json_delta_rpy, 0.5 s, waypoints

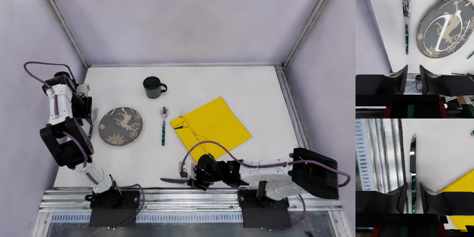R 73 -17 19, 6 71 -70, 100 -8 1, 37. L 301 443 142, 15 1 -99, 8 -100 1, 36. Camera -169 26 956, 51 2 -86, 0 -100 -2

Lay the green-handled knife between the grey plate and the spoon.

{"right": {"position": {"x": 0.2, "y": -0.4, "z": -2.7}, "rotation": {"roll": 0.0, "pitch": -0.2, "yaw": -0.5}, "grip": 0.41}, "left": {"position": {"x": -0.3, "y": -0.3, "z": 0.0}, "rotation": {"roll": -0.1, "pitch": 0.0, "yaw": 0.0}, "grip": 0.41}}
